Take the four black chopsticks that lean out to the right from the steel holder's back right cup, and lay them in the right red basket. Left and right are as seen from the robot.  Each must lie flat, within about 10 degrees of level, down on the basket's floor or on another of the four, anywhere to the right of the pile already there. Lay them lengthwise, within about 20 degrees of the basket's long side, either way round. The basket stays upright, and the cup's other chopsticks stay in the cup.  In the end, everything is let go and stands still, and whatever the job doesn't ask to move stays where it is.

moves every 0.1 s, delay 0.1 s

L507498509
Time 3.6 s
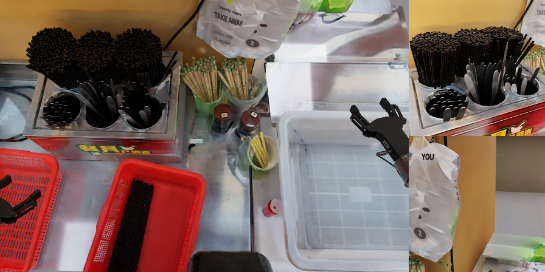C570 R589661328479528593597498523066e591676219 L404660284534557574591499459065e398652197

L513496518501500501500
L525492533503501503491
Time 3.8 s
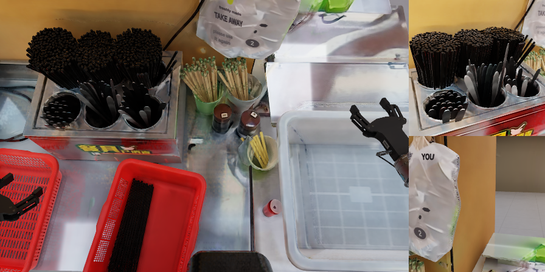C570 R589661328479528593597498523066e591676219 L405659286534557574591498459065e398652198

L533490544503501503491
L539487551504502503488
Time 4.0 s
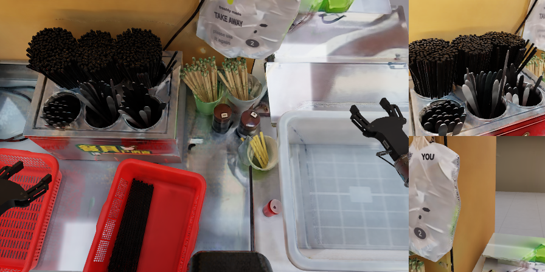C570 R589661328479528593597498523066e591676219 L413658296533557575591501459058e396652204

L540486554505502504492
L542485555505502505488
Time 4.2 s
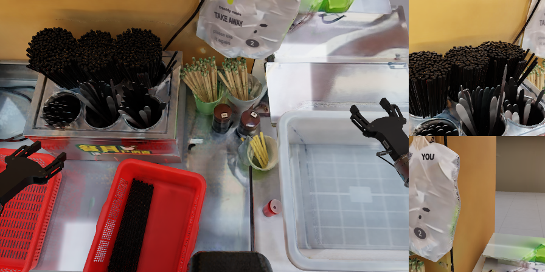C570 R589661328479528593597498523066e591676219 L418656305533556576591502459053e394652210

L543485554505502505491
L546487552505501505486
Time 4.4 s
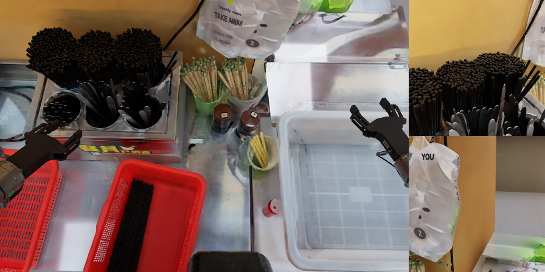C570 R589661328479528593597498523066e591676219 L427654316532555577591506459045e392650220

L549489550505500505490
L555492544506499507489
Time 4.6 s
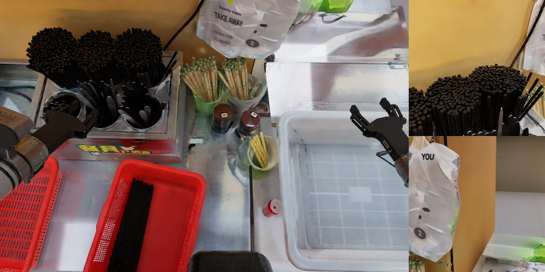C570 R589661328479528593597498523066e591676219 L436653327530555578591509459037e392647232

L558495540506498507494
L560506530508495508490
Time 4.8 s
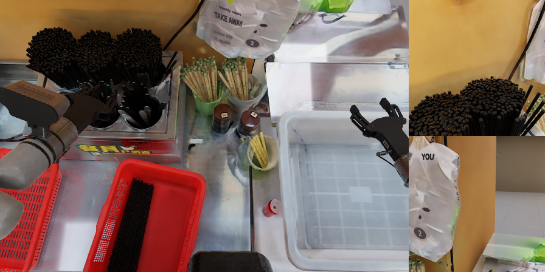C570 R589661328479528593597498523066e591676219 L446653336525554580591514462031e395645245

L560516521510491508493
L549526509511489507500
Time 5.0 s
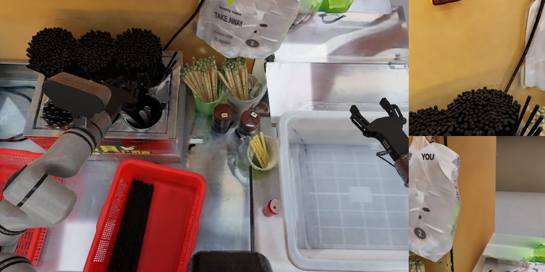C570 R589661328479528593597498523066e591676219 L460658343514551585593524471023e407648260

L535531501512486505500
L522527497509489503500
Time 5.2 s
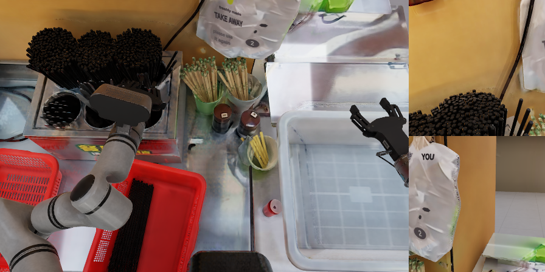C570 R589661328479528593597498523066e591676219 L467667343503546589595527483023e415648268

L511511502509494505500e524438540
L501497506507496505500e517461523
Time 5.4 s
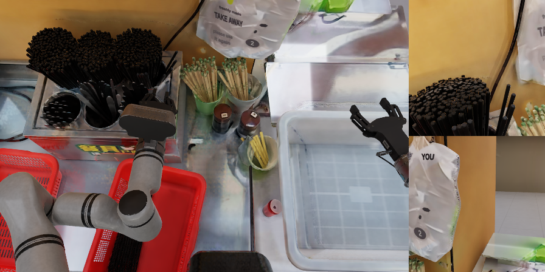C570 R589661328479528593597498523066e591676219 L470672343497541591595530489023e420640274

L501492504504500503500
L500497501
